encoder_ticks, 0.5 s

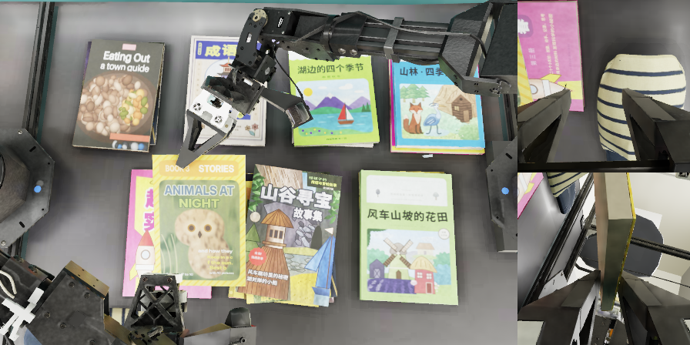R joints -22 38 -13 -101 -74 -31, 14 110 178, -82 50 -28, -32 1 95, 10. L joints -35 13 6 6 74 -37, -212 129 137, 12 -1 -99, -99 0 -12, 36. Camera -169 0 809, 25 2 -97, 2 -100 -2
1800,2483,1896,898,1204,1693,10,1647,2200,2118,2116,2891,1630,36

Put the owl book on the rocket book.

1853,2609,1681,839,1248,1773,0,1647,2199,2118,2116,2891,1630,36
